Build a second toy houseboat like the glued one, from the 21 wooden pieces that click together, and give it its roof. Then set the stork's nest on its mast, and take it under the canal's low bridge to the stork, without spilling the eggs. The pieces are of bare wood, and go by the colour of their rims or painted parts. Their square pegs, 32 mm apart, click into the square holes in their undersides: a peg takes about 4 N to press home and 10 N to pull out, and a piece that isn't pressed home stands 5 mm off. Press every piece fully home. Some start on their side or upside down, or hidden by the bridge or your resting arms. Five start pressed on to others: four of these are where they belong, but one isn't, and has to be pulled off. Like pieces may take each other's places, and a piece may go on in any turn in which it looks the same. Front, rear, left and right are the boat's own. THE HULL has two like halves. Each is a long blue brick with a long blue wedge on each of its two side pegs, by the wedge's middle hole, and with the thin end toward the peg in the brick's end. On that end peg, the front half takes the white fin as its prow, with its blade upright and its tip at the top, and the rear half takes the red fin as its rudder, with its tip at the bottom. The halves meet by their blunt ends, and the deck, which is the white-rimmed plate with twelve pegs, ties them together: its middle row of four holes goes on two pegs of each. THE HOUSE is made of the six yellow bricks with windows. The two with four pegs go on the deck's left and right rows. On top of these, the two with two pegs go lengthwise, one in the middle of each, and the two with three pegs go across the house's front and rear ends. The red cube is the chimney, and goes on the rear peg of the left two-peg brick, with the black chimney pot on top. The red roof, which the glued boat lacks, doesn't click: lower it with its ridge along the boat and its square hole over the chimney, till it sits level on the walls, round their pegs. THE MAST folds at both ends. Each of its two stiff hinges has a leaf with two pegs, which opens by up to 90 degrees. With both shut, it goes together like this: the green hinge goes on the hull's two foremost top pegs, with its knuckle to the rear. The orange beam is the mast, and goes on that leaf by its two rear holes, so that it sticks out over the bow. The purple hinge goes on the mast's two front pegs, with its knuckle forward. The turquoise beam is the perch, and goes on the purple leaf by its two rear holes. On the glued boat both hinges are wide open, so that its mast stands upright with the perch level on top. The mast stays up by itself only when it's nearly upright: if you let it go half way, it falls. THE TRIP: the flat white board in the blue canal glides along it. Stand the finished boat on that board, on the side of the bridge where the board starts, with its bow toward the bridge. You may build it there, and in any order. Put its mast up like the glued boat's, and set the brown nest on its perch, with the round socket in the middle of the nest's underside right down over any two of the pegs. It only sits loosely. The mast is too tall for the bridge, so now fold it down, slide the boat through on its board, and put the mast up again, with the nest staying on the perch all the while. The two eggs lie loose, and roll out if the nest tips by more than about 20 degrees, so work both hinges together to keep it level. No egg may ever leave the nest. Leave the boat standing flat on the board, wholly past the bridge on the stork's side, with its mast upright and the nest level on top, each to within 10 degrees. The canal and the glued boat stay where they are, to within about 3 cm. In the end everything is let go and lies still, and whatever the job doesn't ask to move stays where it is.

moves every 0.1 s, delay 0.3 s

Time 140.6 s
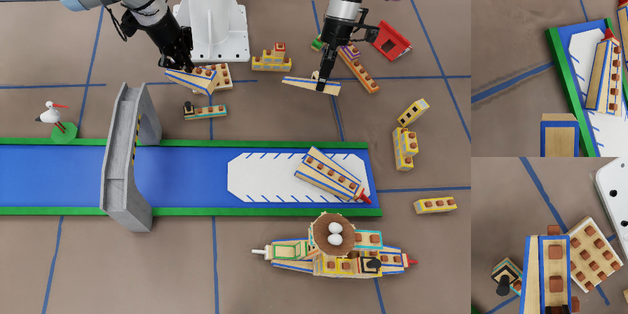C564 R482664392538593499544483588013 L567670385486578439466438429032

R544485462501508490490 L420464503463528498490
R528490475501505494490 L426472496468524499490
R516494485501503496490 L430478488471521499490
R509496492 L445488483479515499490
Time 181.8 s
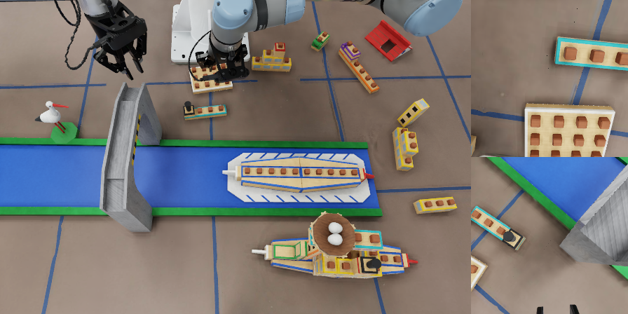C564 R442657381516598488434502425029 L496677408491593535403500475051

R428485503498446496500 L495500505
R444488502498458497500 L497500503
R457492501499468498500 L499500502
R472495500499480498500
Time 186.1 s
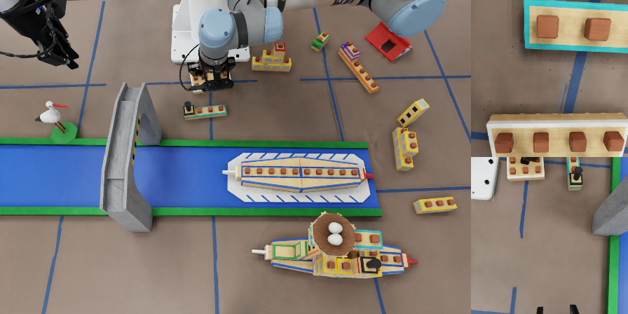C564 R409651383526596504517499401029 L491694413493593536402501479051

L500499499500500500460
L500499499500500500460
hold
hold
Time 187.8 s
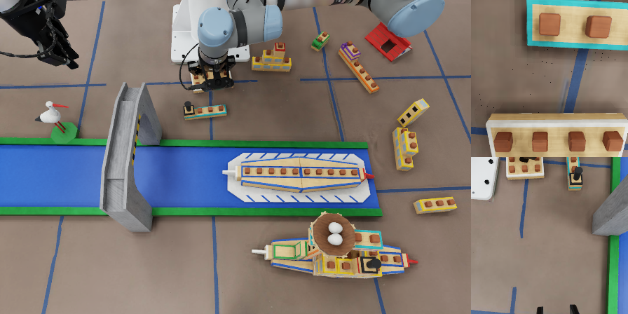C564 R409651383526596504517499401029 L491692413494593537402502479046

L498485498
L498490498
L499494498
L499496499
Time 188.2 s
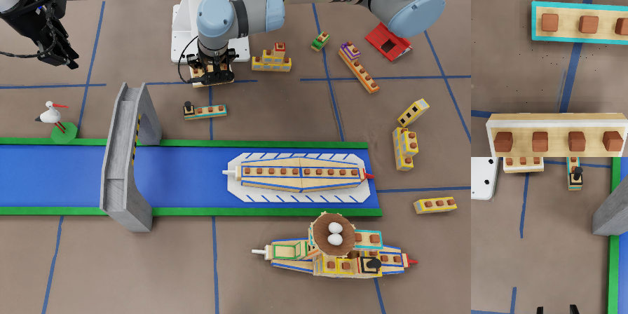C564 R409651383526596504517499401029 L491686413494593537402502479046

L499496499
L499497499
L499497499
L499498499
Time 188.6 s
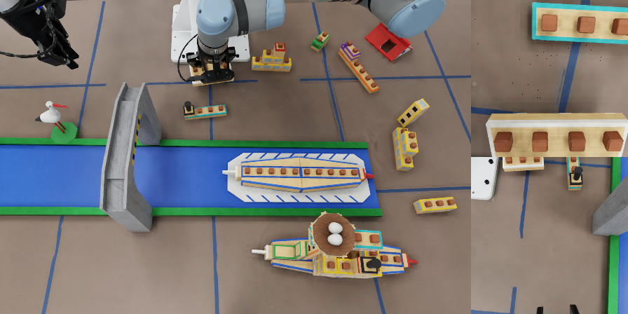C564 R409651383526596504517499401029 L491684413493593537402501479046

L499498499
L499498499
L499498499
L499498499
L499498499
L499498499
L499498499
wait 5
L503500496500496500490
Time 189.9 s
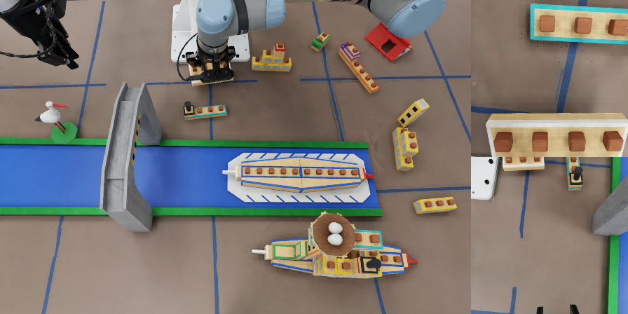C564 R409651383526596504517499401029 L491684413493593537402501479046

L505500493500493500490
L512498483500483500490
L519496474500475500490
L529494461500462500490
L536491450500452500490
L543490441499443500490
L547488435499437501490
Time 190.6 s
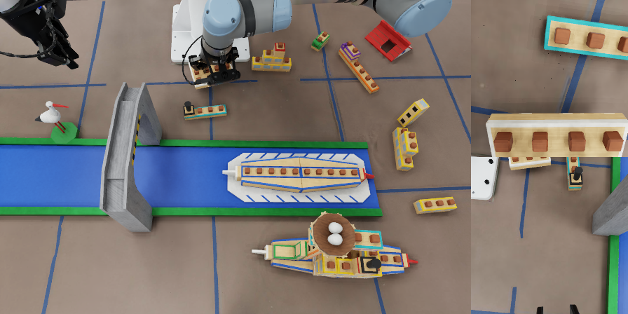C564 R409651383526596504517499401029 L494683409488593535407501464046

L549487432500434501490
L551487430500433501490
L551487429500432501490
L552487429500432501490
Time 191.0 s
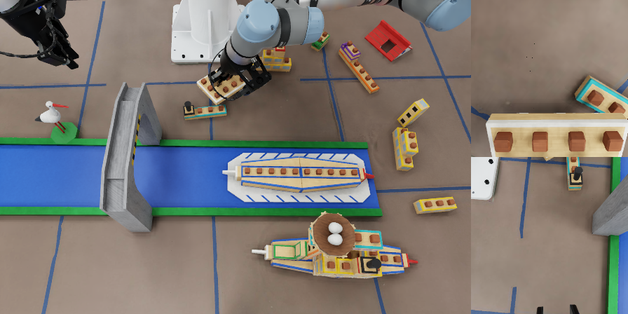C564 R409651383526596504517499401029 L502681396475593527428501430046

L552487429500432501490
L553486429499431501490
L553486429499431501490
L553486428499431501490
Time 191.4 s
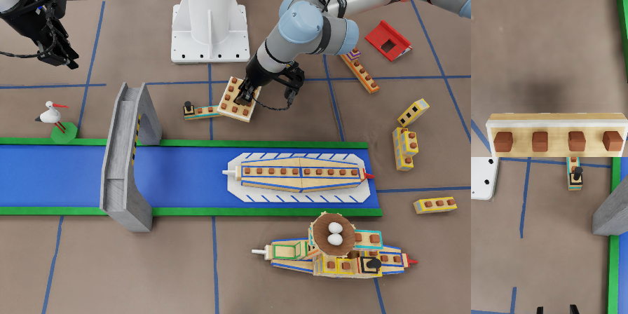C564 R409651383526596504517499401029 L514678380464593509477500403046

L554486428499431501490
L554487428499432501490
L554487429499432501490
L555487429499432501490
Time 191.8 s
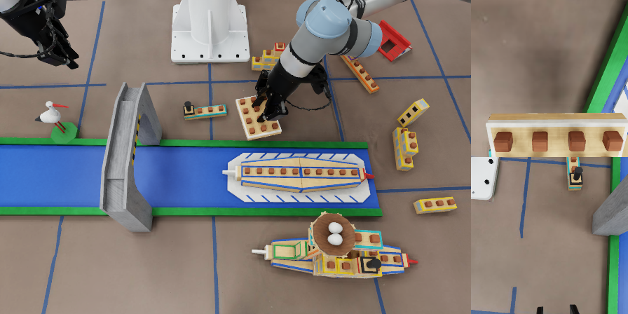C564 R409651383526596504517499401029 L527675363465593487533499406046

L554487430499432501490
L553487431499433501490
L548498439499441501490
L542508447499448500490
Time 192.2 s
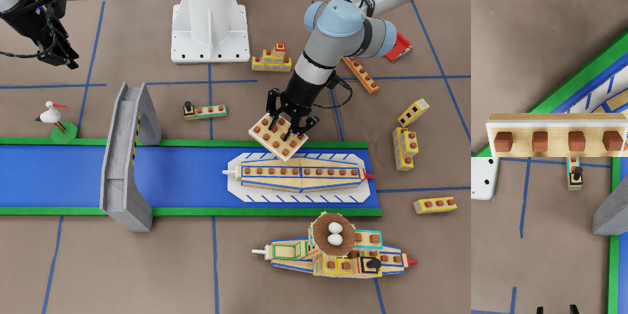C564 R409651383526596504517499401029 L540671346477593470579499438046

L530516463499463500490
L520522476499476500490
L512519487500487500490
L507514493500493500490
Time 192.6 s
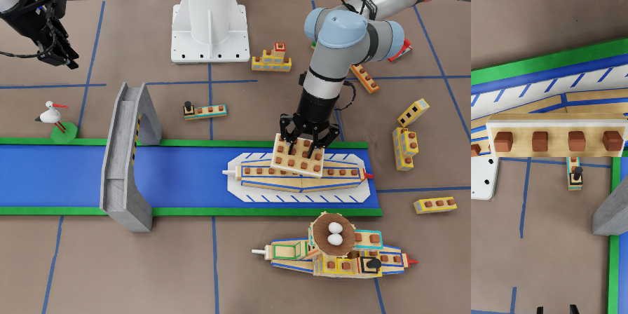C564 R409651383526596504517499401029 L551670331494592462599500484046

L503508497500497500490
L501505498
L501503499
L500502500
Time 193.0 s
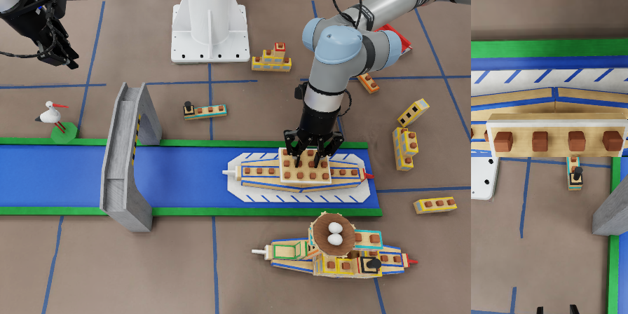C564 R409651383526596504517499401029 L555674327500592462600500500046

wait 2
L500504500
L499508501
L499511501
L499514501
L499513501
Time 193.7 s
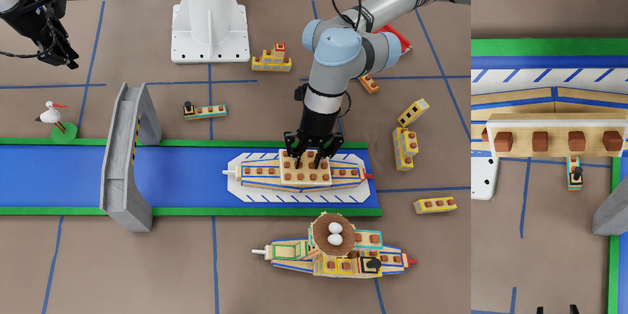C564 R409651383526596504517499401029 L555675327500592462600500500046

L500512500
L500509500
L500507500
L500505500
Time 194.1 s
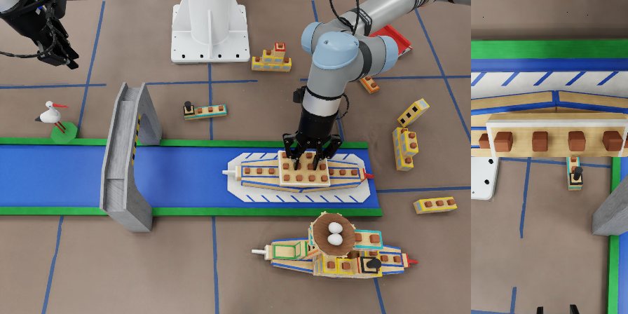C564 R409651383526596504517499401029 L555678327501592462600500500046

L500503500
L500502501
hold
hold
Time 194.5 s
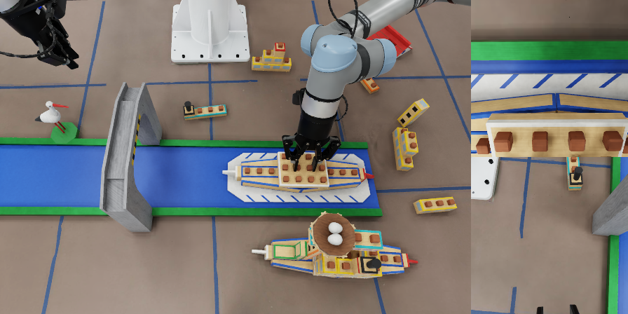C564 R409651383526596504517499401029 L555679327501592462600500500046

L500503501
L500505501
L501507501
L502508501
L502509501
L503510502
L504510502
L504510503
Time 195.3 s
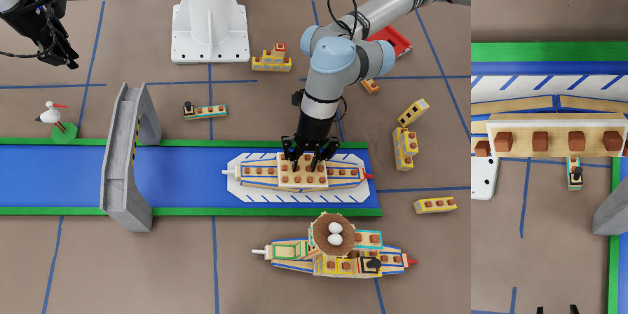C564 R409651383526596504517499401029 L555680327500592461600500500046

L504508503
L503507503
L504507503
L505507503
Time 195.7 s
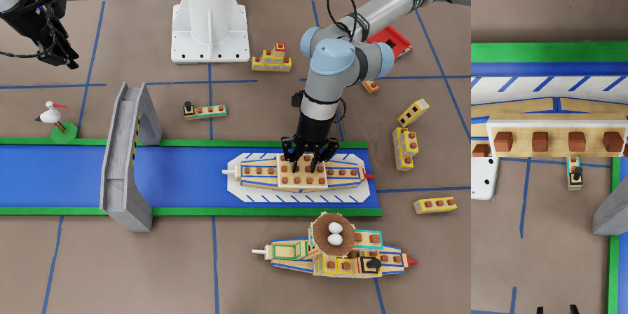C564 R409651383526596504517499401029 L555682327500592461600500500046

L505507503
L505507503
L503504502
L502501501
L502501501
L502501501
L502501501
L502501501
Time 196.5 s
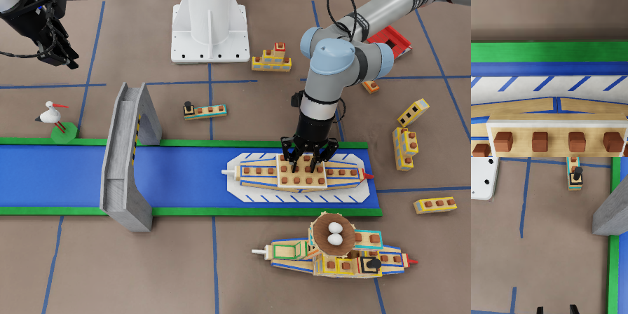C564 R409651383526596504517499401029 L555682326500592461600500500046

L502502501
L502502501
L502502500
L502502500
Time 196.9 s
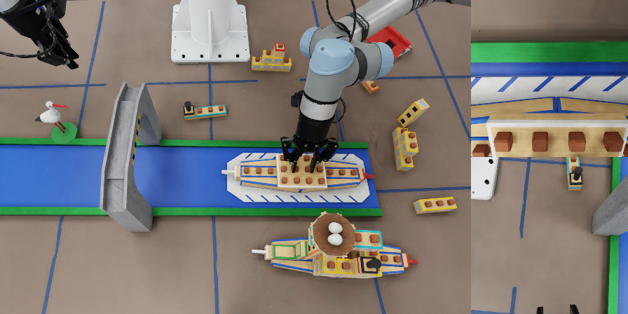C564 R409651383526596504517499401029 L555682327500592461600500500046

L502502500
L502502501
L502501501
L502501501
L503502501
L502502501501499499514
L502502501501499499505
L502502501501499499505
L502501501501500499505
L502495503
L501489505
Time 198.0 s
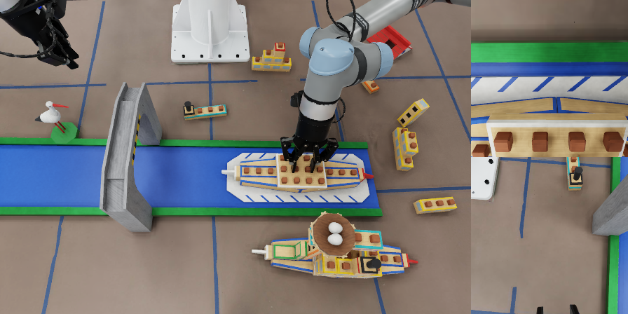C564 R409651383526596504517499401029 L555682327500592461600500501046

L504475512501504500500
L507462517501507500500
L518466519502518499500
L527473518503529498500
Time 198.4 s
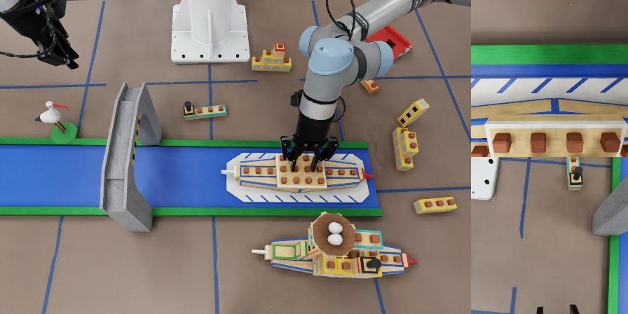C564 R409651383526596504517499401029 L555681327501593462600499500050

L538484518505542497500
L546491518506553497500
L552495519506560496500
L555497519507564496500
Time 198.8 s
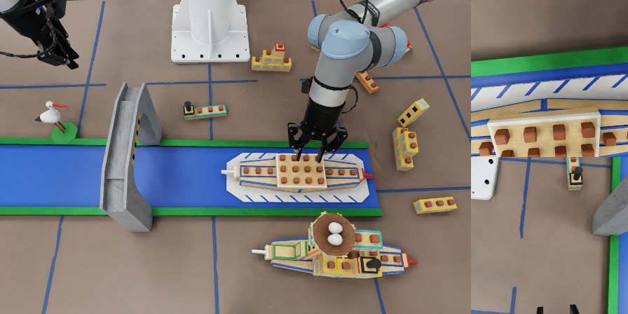C564 R409651383526596504517499401029 L558674332497593464599499488050

L558498520506566495500
L559499520506567494500
L559500519505566494500
L558500519504566494500
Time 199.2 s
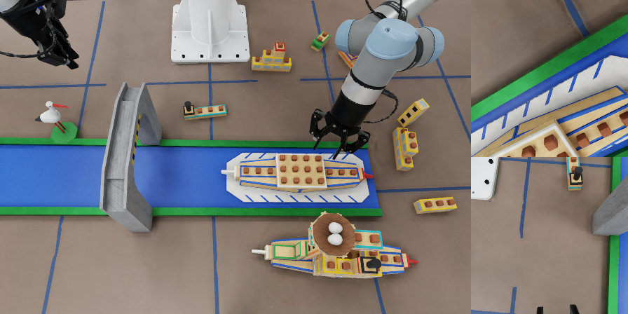C564 R409651383526596504517499401029 L569672336485595474583498444050

L557500518503564494500
L557500518502563493500
L556500518501562493500
L556500517500562493500
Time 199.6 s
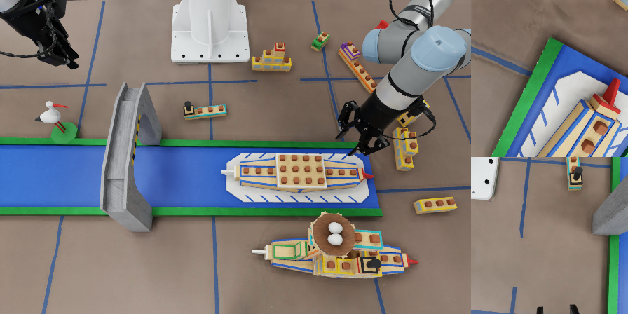C564 R409651383526596504517499401029 L583672341479597488540498408050

L557500517499562493500
L557499518499563493500
L558499518498565493500
L559500518497566493500
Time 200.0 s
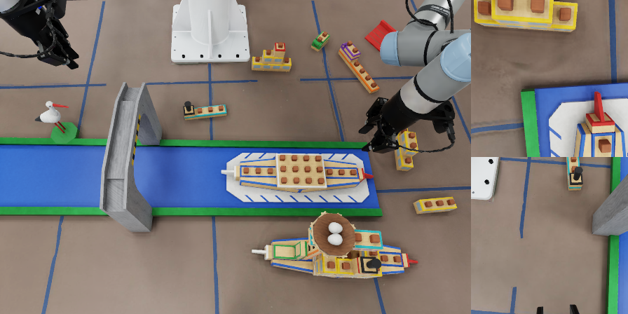C564 R409651383526596504517499401029 L598672346483599501482498402050

L559500518496567494500
L560500518495567495500
L560500518494567495500
L560499517493566496500
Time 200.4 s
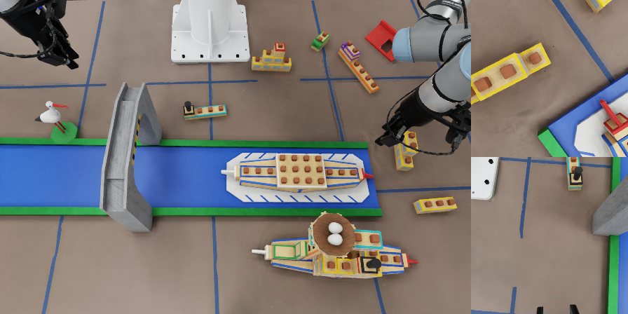C564 R409651383526596504517499401029 L609672350490599506439498421050

L554499515493560496500
L548499514494554497500
L538499511495542498500
L529499508497532498500
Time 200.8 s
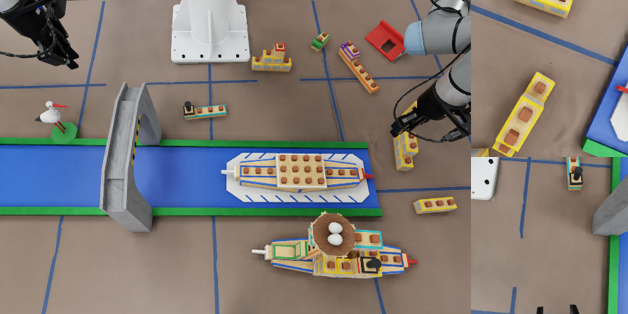C564 R409651383526596504517499401029 L623673354497600505406499465050

L519499505498521499500
L511499503499512499500
L506499501499506500500
L503499501499503500500
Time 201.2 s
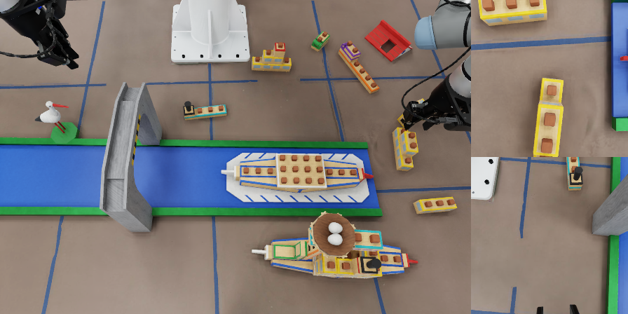C564 R409651383526596504517499401029 L634673357500600501400500505050

L502499500
hold
hold
hold
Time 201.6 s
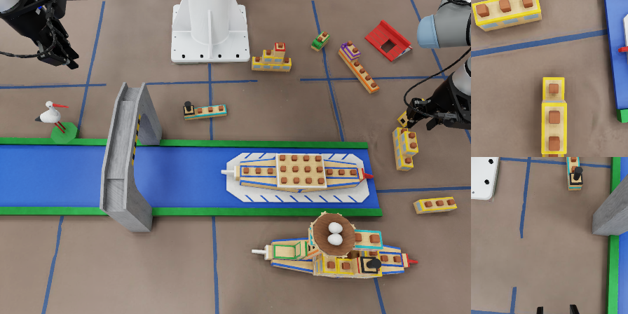C564 R409651383526596504517499401029 L635673358501600500401501510050

hold
L501504496500500500507
L500509493500500500507
L499521485500500500507
L498532478500500500507
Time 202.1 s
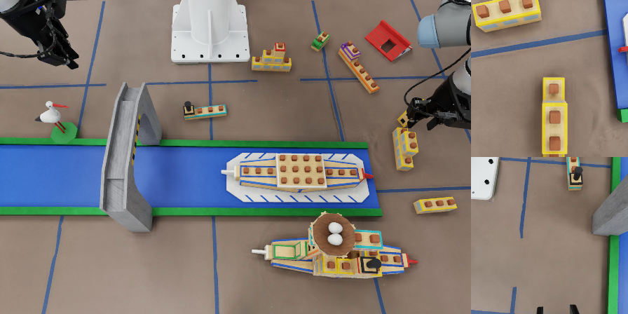C564 R409651383526596504517499401029 L635672358501600500401501511050

L497539480
L498542484
L498537490
L499530495
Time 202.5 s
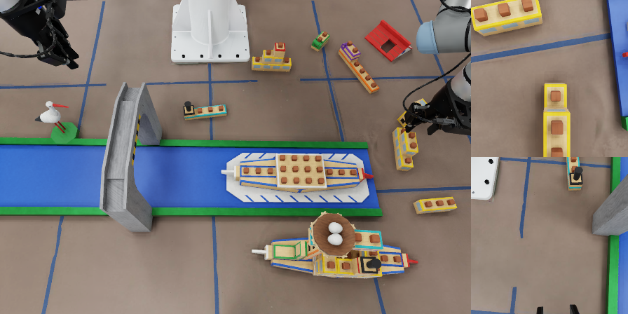C564 R409651383526596504517499401029 L635676355500600499401501511058

L499521498
L499513499
L499507500
L499504500
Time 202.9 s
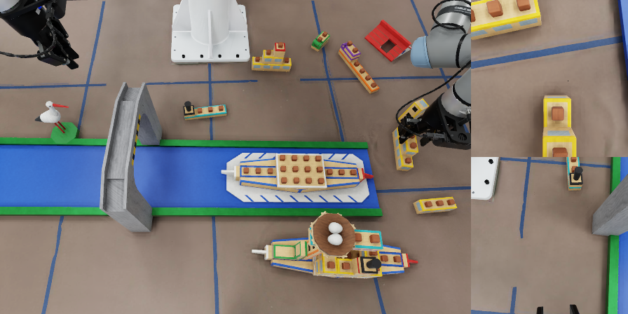C564 R409651383526596504517499401029 L635685351500600499401501511058

L499502500
L499502500
hold
hold
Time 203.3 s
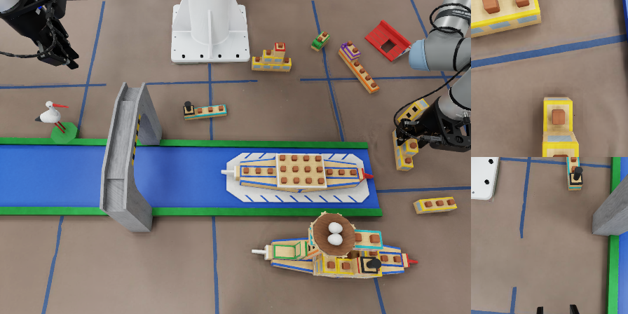C564 R409651383526596504517499401029 L635687351500600499401501511058

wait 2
L499501501501500500460
L500501501501500500460
L500501501501500500460
L500500501
L500500500500500500460
L500500500500500500468
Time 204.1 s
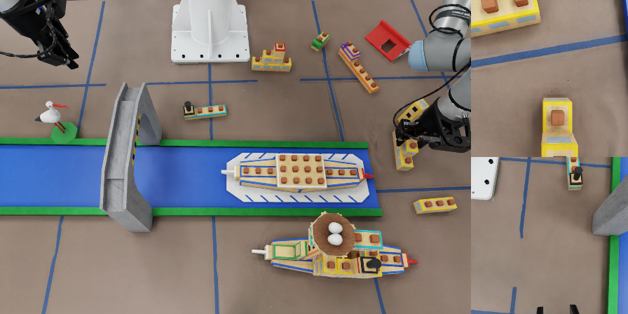C564 R409651383526596504517499401029 L635687351501600500401501511051

L500500500500500500468
L500500500500500500468
L500495500
L500491500
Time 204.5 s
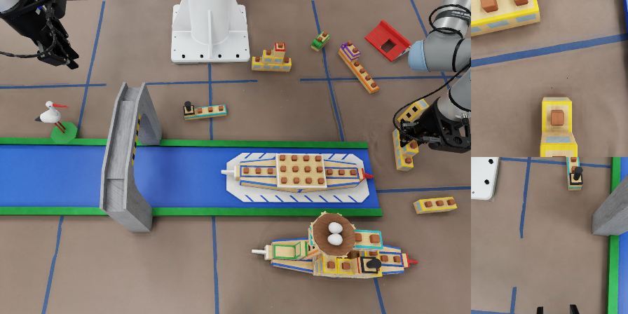C564 R409651383526596504517499401029 L635687351501600500401501511032

L500480500
L500469500
L501468500
L501470500
L501479500
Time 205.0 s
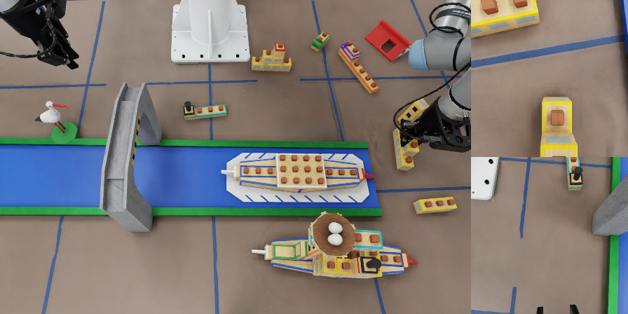C564 R409651383526596504517499401029 L635686351501600500401501511032

L501486501
L501492501
L501495501
L501497500
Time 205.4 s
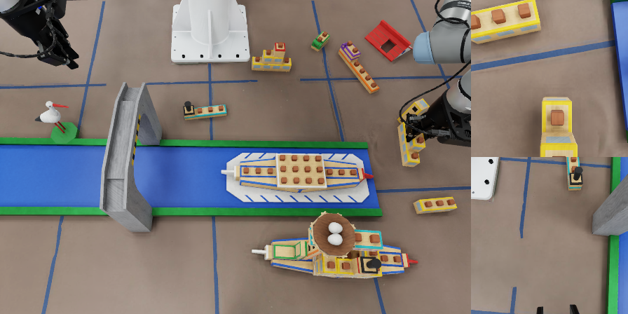C564 R409651383526596504517499401029 L635679351501600500401501511032

L500498500
hold
hold
hold
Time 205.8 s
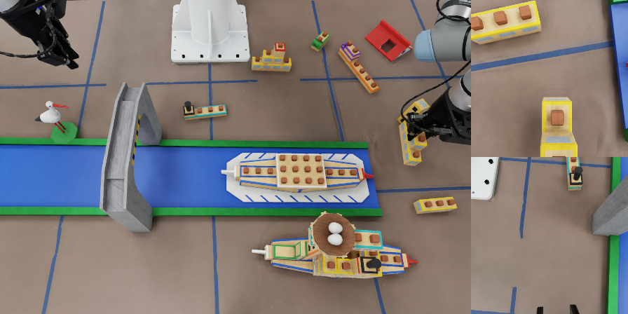C564 R409651383526596504517499401029 L635678351501600500401501511032

L494496499500503500490
L488493498500506500490
L469486494500516500490
L452479491500525500490
L426473487500538500490
L406468484500548499490
L389470481500557499490
